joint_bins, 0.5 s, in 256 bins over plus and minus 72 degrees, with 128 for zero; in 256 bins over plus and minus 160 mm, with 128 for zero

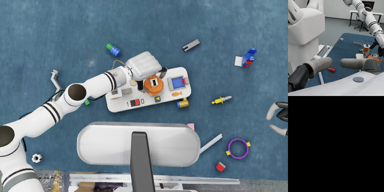R joints 30 -64 -35 -59 -100 109 83, 258 -306 289, -26 96 -10, 96 27 6, 13, tips 0 97 119, -16 110 148, -14 79 81, -30 80 71, -46 83 61. L joints -48 -94 -43 -73 27 -11 78, 400 12 112, -43 -39 -82, 68 -73 -1, 58, tips 3 80 135, 19 133 150, 18 80 82, 34 81 71, 54 79 71. Camera 199 41 1120, 15 0 -99, 1 -100 0

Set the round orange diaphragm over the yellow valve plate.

128 128 128 128 128 128 128 44 128 128 128 128 128 128 128 128 128 128 128 128 128 128 128 127 126 128 130 129 128 129 36 128 128 128 128 128 128 128 128 128 128 128 128 128 128 128
